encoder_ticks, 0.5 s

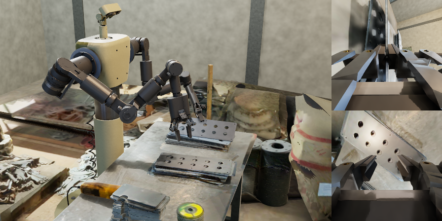R joints -38 101 66 -82 10 123 80, 474 -131 180, 18 0 -98, -74 -66 -14, 44. L joints -95 -96 58 -108 -60 98 -3, 446 306 95, 51 -77 -38, 1 -44 90, 5. Camera 948 -1674 900, -32 88 -34, 94 34 0
1610,3193,2795,1112,2157,3451,2953,44,966,953,2707,825,1363,3163,2013,5

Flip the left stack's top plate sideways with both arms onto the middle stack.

1784,3336,2798,1391,2112,3436,3073,35,834,958,2883,756,1485,3219,1947,0
